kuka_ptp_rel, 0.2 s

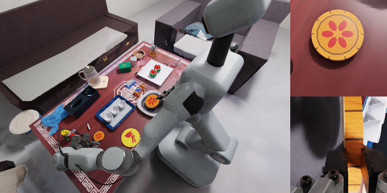R joints -82 42 -8 109 -75 14 3, 268 -4 80, 47 79 -41, 20 35 91, 15. L joints 32 -20 19 -45 -29 -16 70, 401 583 90, 25 -44 -86, -87 -50 0, 98. Camera -49 535 1035, 36 -43 -83, -76 -65 0

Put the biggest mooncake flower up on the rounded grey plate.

R: PTP_REL {A1 0.22, A2 0.45, A3 -0.26, A4 -0.74, A5 -0.36, A6 0.09, A7 0.34}
R: GRIP(0.0)
L: GRIP(98.7)
